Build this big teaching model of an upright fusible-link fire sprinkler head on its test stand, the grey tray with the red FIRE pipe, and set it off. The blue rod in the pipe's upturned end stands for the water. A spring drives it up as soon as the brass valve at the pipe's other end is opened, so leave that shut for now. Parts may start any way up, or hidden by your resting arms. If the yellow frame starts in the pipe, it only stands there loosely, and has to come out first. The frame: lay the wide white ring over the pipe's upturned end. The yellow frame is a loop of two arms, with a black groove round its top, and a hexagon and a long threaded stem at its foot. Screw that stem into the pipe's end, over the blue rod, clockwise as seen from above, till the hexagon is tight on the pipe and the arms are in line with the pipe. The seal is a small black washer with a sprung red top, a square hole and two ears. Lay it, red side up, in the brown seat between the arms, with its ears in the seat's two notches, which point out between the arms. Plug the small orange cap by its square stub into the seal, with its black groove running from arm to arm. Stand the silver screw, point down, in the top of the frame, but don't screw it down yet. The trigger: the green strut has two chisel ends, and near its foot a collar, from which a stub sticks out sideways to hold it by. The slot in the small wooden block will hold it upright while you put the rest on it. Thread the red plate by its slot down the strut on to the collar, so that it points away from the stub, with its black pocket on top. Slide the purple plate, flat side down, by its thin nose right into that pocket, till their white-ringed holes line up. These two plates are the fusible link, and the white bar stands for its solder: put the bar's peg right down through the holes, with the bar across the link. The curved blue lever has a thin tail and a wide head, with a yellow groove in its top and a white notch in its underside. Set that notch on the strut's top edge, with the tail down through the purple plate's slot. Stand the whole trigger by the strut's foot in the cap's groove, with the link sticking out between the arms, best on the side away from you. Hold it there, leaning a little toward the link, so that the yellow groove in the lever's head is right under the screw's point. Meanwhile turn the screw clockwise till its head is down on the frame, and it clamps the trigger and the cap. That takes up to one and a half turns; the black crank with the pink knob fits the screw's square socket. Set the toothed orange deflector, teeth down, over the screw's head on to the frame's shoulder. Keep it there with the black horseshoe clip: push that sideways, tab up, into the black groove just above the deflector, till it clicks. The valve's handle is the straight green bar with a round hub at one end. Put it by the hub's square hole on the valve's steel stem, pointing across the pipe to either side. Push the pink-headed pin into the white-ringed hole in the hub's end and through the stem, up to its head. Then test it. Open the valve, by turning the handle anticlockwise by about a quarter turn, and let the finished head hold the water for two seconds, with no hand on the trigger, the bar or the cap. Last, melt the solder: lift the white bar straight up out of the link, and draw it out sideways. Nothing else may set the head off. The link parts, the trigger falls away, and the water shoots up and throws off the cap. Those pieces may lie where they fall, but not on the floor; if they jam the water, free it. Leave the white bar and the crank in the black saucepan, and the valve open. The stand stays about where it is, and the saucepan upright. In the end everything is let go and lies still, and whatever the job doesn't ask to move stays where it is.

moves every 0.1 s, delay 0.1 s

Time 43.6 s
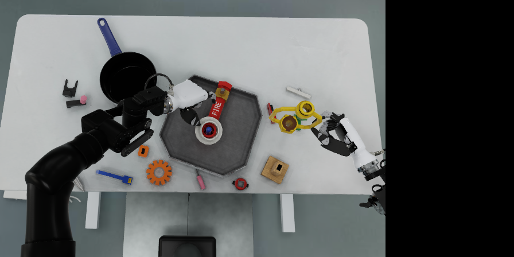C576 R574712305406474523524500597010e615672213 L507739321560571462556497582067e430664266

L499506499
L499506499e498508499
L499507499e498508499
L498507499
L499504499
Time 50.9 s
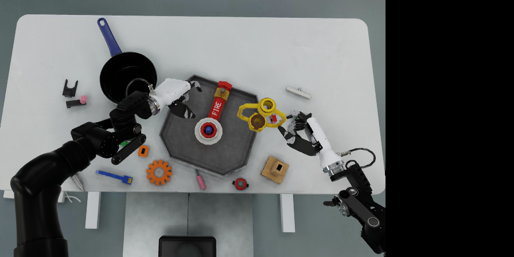C576 R546710305407476527527501596010e613676215 L495736326579558481525498597067e417666262

R442493501500502503495 L439481494502498504500
R449493500 L437480494502498504500
R455491500 L437481493502498504500
R468498500 L438481492502498504500
R476503500500500501495 L438481491501497505500
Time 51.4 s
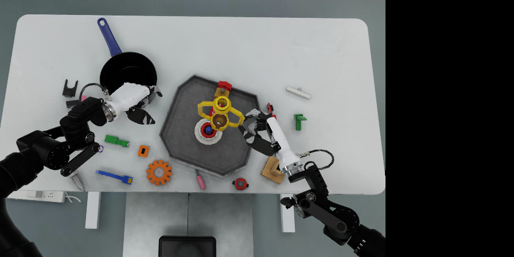C576 R524708304408474529529501596010e607687220 L466729319575564483523499597067e397654252

R489515500 L438481491501497505500
R495522500e489519495 L439480492502498504500
R499517499e492515492 L439481492502498504500
R499507499 L439481492502497504500
L439481491502497504500
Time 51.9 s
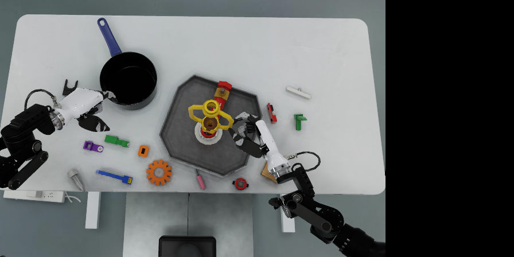C576 R521714305408474529530502595010e604693221 L439722313570570485521500598067e385646237

L439481490502498504500
L441482491502498504500
L444483492501497504500
Re497507493 L454486494501498504500
Re497507492 L462488495502498503500
